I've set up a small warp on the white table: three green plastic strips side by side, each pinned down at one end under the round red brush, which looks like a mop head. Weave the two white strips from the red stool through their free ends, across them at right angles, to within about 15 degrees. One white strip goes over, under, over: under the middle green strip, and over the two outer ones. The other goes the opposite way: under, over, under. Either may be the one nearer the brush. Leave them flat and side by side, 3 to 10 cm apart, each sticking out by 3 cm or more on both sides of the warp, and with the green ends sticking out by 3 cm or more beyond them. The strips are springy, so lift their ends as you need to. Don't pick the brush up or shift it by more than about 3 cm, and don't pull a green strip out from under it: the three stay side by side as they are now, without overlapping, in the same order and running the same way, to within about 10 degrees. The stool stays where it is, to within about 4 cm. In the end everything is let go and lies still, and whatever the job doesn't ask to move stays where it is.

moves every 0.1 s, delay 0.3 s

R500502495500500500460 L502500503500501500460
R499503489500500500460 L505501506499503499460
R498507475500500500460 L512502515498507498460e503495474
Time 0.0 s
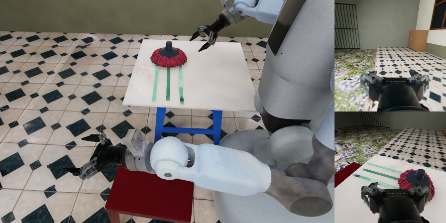C545 R525639507425561475466496594103e662600484 L425637349404521519519498598104e586639325

R497510464500500500469 L517503521497509498460e504493467
R498513451505488500481e506490503 L521505526495511498470
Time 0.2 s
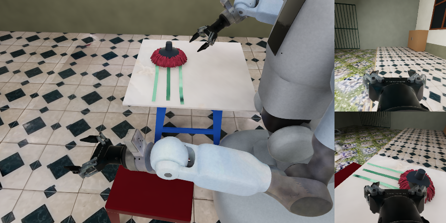C545 R525639506425561476466496594083e662600483 L425637349404521520520498598084e586639324

R498514446512477500491e500482523 L524505531496513497482
R501514446515472500500 L525504532496514497494
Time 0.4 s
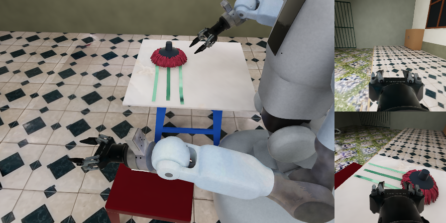C545 R524641500424561476467495594056e663600481 L428637353406523525525499597057e587638320

R503512444514471500500 L525503531496513497500e500491474
R506512444514471500500 L525504531496513497500e498490474
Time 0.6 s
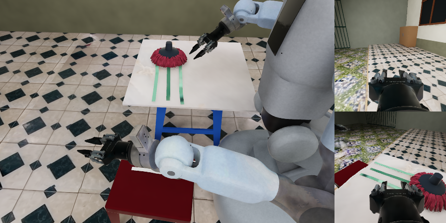C545 R524644490427562472456490589044e664598482 L432639358409525532533501594036e588636314

R507511443514471500500 L525504531495514498500
R509510443514471500500 L525504532496514498500
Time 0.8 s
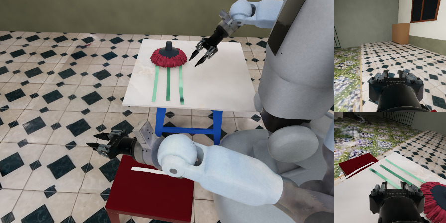C545 R524647479433566464439480577043e662595488 L437640365413528540542503591033e588635310

R510507444514471501500 L524504531496513497500
R511506444514471501500 L524504531496513497500
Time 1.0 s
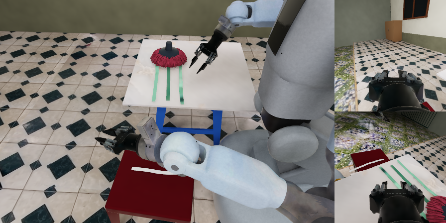C545 R526649468441570459425472560043e659592496 L442641371418532547551504586033e588633305

R511506444514471501500 L524502531496514498500e486488481
R512506444514471501500 L525504530496514497500e484487481
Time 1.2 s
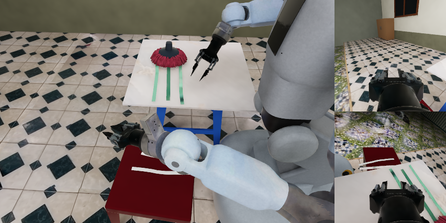C545 R528652457450575455414467540043e653589504 L447642378423535554559505580033e587631302

R513506445514471501500 L525504530495513497500
R512508446515470501500 L525504531496513498500
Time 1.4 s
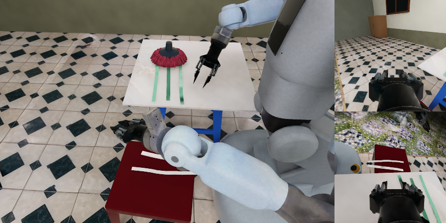C545 R530654446460579454409463517043e643586512 L452643384430538560567506574033e585630299

R511510448515470501500 L525504531496514498500
R508514444515469502500e425572469 L524506529495514497500e477488491
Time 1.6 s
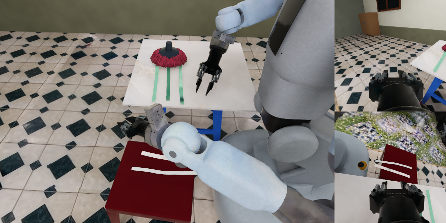C545 R533656435469584455408462494043e629584521 L457644390437541565574507567033e582627296

R506517443514469502500 L523506529495513497500e475488492
R505527453514471501500 L523508529496513497500
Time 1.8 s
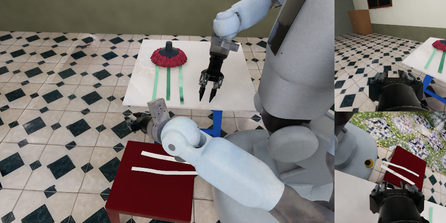C545 R536659426478589460411465471043e613589522 L462645397444544570580507559033e579626294

R504535461514471501500e431529459 L524509529496513497500
R502544472514472501500e438514465 L523511527495513497500
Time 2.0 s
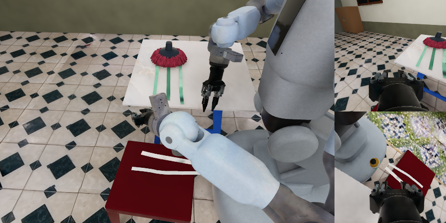C545 R539662415485593466421468448043e598603515 L467646403452548574586507551033e574624293

R498550483516472501500 L524511528496514497500e473490503
R498555492517472500500 L523513527496513498500e473489504
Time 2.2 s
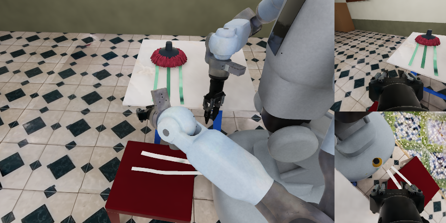C545 R540668405491596473434474430043e584613506 L472648410461551577590506542033e570622293

R494555496516472501500 L522516526495513498500
R494553501511483501500 L522515525496513497500
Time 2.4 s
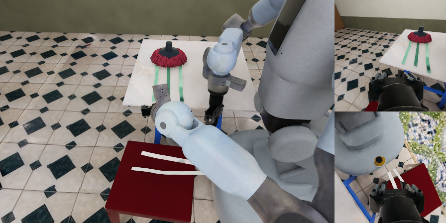C545 R541677400494598481451481415043e571616498 L478650416469554579594505533033e565621294

R495549501506493500500e481497486 L519514523496511497500
R497540503503498499500e483494493 L514512517497509498500
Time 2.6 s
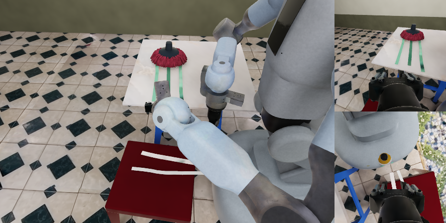C545 R540688398496600491470490405043e562617491 L482653421478557579597504524033e560619295

R495530503 L512510514498507499500e483492506
R497520502 L507508508498504499500e486492502
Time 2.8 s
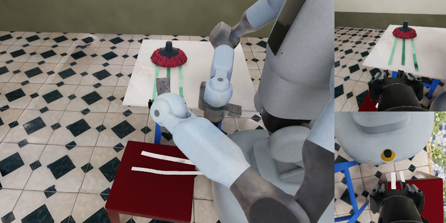C545 R539699397496600496480496402043e558618486 L487655427486559579599503515033e555618297

R500514501 L505505505498503499500
R500507500e492495499 L502503502
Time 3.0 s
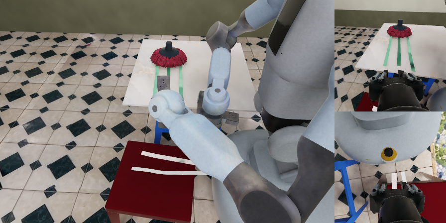C545 R538706397497600498482497402043e555617485 L490657430492560579600501509033e552617299

R501503501e491494500
R498499501
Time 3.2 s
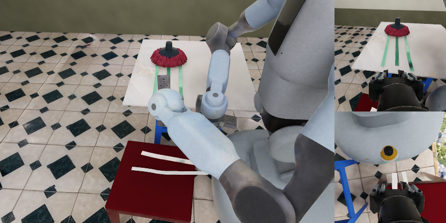C545 R538709397497600498481498402043e555617484 L492659432495561579600501506033e549616300

hold
hold
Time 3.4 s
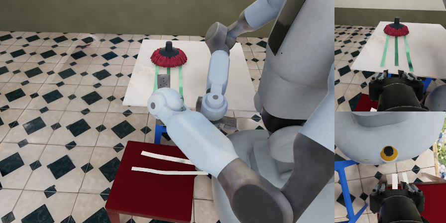C545 R538711397497600498481498402043e554616484 L492659432495562578600501505033e549616300

hold
hold
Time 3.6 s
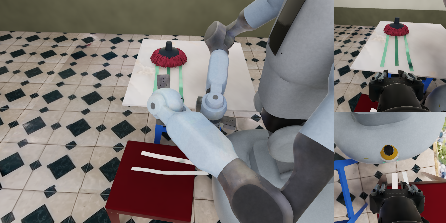C545 R538711397497600498482498402043e553616484 L492659432495562578600501505033e549616300

hold
R499505499
R497510497
R496521496
R495528496500499500500e494502488
R498527500e494501490 Le494493496
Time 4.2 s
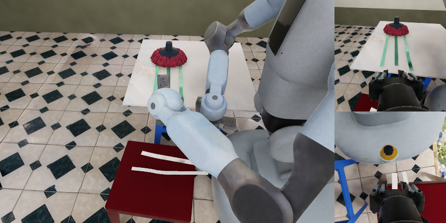C545 R537712397497600498481498402043e553616483 L492659432496562578600500505033e549616300

R497522502 Le493491495
R499515501 L498500499
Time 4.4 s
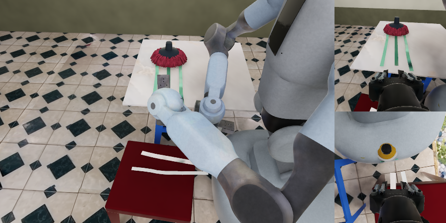C545 R537716395497600497482497402043e552617481 L492659432496562578600500505033e548615300

R500510501
R500505500
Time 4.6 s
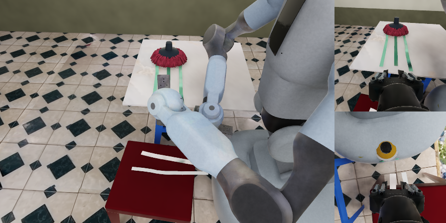C545 R536721395497600498482497402043e551617480 L492659432496562578600500505033e548615299

hold
R501501499500499500469
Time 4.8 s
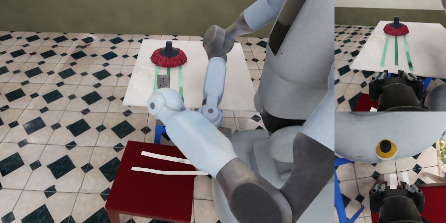C545 R536724396497600498481498402043e551617479 L492659432496562578600501505033e547614299

R501501499500499500468
R501500500500499500479 Le494492495
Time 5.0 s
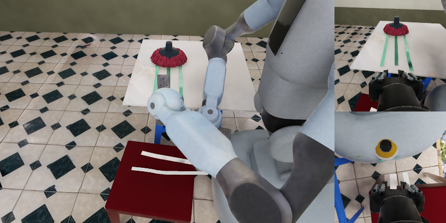C545 R536724396497600498481498402043e552618479 L492659432496562578600500505033e547614299

R500500500500500500492e494496499 Le493491495
R500500500500500500492e494496499
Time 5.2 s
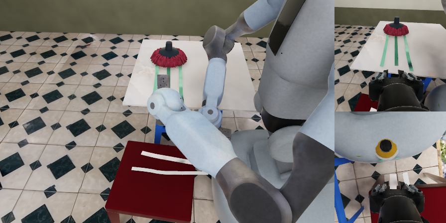C545 R536724396497600498482498402026e552618478 L492659432496562578600500505033e547613299

R500500500500500500492
R500495500
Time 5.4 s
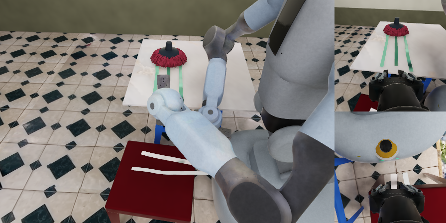C545 R536724396497600498482498402020e551618478 L492659432496562578600500505033e546612298

R500490500
R499478500 L504501503
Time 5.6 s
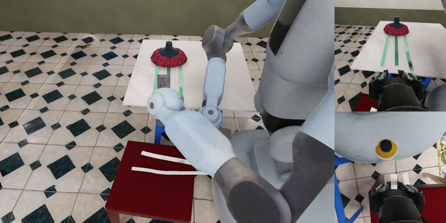C545 R536724396497600498482498402020e551617478 L492659432495562578600501505033e545612298

R498467500 L507503505
R498458502499489501490 L518506512e498499501
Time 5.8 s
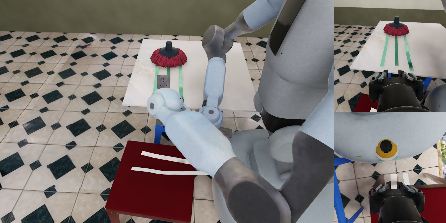C545 R536723396497600498483498402020e550617479 L492659432496562578600500505033e545612298

R500454504499478502490 L525509517e499501502
R501453510500472502490e474462518 L528510518
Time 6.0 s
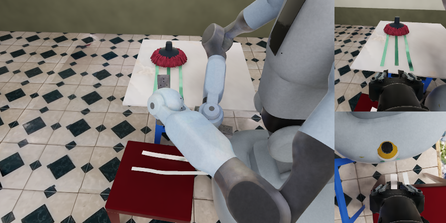C545 R536719396497600499482498402020e550615480 L492660433495562578600501506033e545612298

R504455514499469502490e474456520 L527510519
R501460517499471502490 L528511518
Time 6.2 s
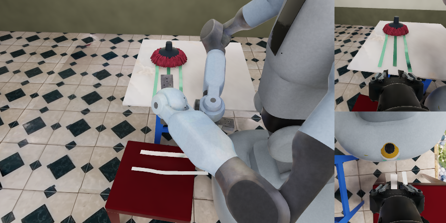C545 R536710397496600498493498400020e547611483 L495661435495562578600501506033e545612298

R504465517500475501490 L528511518
R504476510500483501490 L524512515e499502505
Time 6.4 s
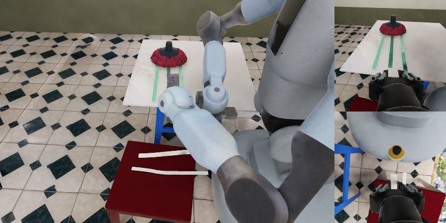C545 R537701400496600497515498401020e543604487 L500663439495562578600501506033e546613300

R503485506500490501490 L520513513e497499504
R502493503500495500490e490482501 L510511506
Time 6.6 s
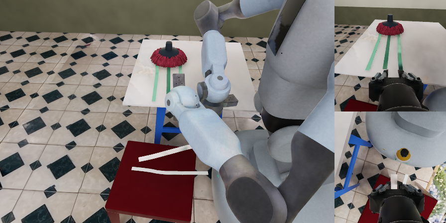C545 R537693404495600496535498406020e540597491 L505665443495562578600501506033e547616301

R500497502e488482499 L504509502
R500499502 L500508499
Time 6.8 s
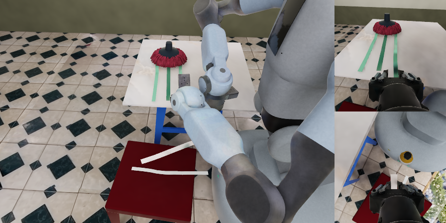C545 R537689406495600495545498411020e539593493 L510668446495562578600500506033e548617303

L501508500e494494498
L501506500e492492498
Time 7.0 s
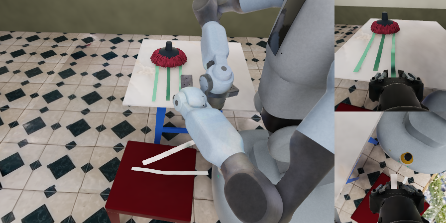C545 R537688406495600495548498412020e537590493 L511670447496562578600501505033e547617303

Re492489498 L501507497
Re493490498 L501506496
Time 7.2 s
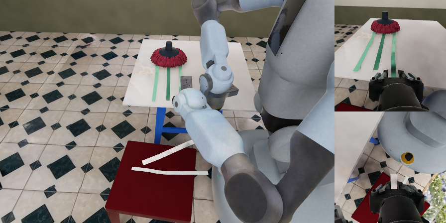C545 R537688406495600495548498412020e536589493 L511671447495561579600501505033e547616303

L501506496
L501506496
